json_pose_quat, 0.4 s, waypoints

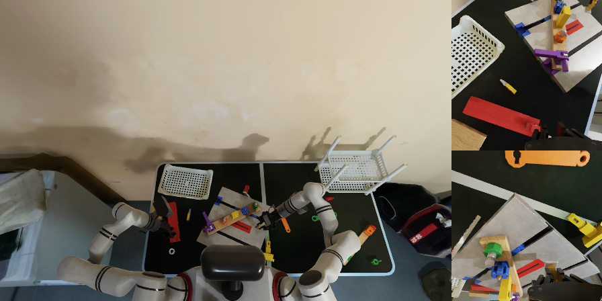R 272 -142 132, -24 58 -78, -92 -39 0, 13. L 242 264 152, 1 -33 -94, -85 -51 17, 22. Camera -12 21 1329, 50 0 -87, 0 -100 0
{"right": {"position": [0.272, -0.142, 0.132], "rotation": [0.187, -0.785, 0.521, 0.278], "gripper": 0.013}, "left": {"position": [0.242, 0.264, 0.152], "rotation": [0.144, 0.864, -0.475, 0.087], "gripper": 0.022}}

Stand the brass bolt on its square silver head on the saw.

{"right": {"position": [0.271, -0.138, 0.121], "rotation": [0.183, -0.794, 0.503, 0.287], "gripper": 0.000}, "left": {"position": [0.241, 0.264, 0.152], "rotation": [0.144, 0.863, -0.476, 0.087], "gripper": 0.021}}
